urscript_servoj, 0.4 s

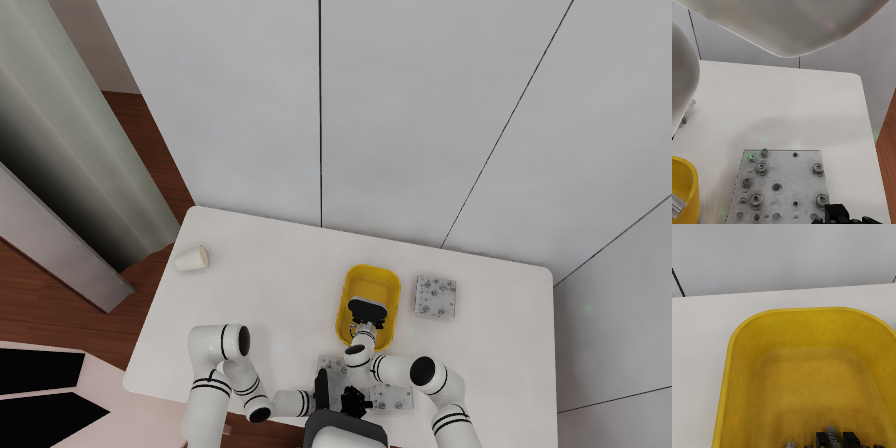R joints 80 118 -1 50 42 -52 -61, 462 -66 19, 61 -10 -78, -16 -99 0, 17. L joints -74 -103 32 -94 62 49 33, 203 -74 79, 14 -80 -59, -98 -17 0, 0. Camera 47 24 1359, 46 3 -89, 11 -99 2
servoj([1.3987, 2.0670, -0.0197, 0.8645, 0.7260, -0.8999, -1.0657]) # right
rq_move(187) # right
servoj([-1.2985, -1.7951, 0.5651, -1.6377, 1.0860, 0.8503, 0.5795]) # left
rq_move(255) # left

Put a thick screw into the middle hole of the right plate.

servoj([1.3929, 2.0719, -0.0212, 0.8579, 0.7218, -0.8923, -1.0640]) # right
rq_move(255) # right
